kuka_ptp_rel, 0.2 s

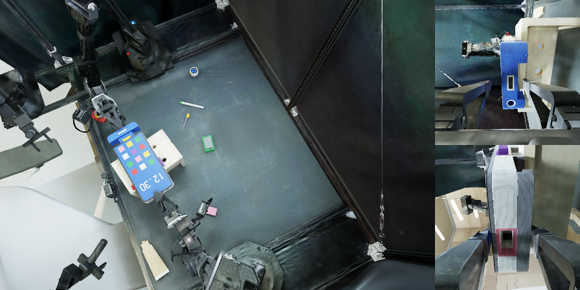R joints 40 10 66 34 -80 82, -154 -111 145, -13 99 1, -1 1 -100, 34. L joints -63 12 55 108 81 -68, -178 142 154, 11 -99 -1, 1 1 -100, 45. Camera -40 -298 1037, 13 27 -95, 90 -44 0

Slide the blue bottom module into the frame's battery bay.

R: GRIP(0.0)
L: PTP_REL {A1 0.09, A2 0.02, A3 -0.14, A4 0.09, A5 -0.07, A6 0.08}
L: GRIP(45.9)
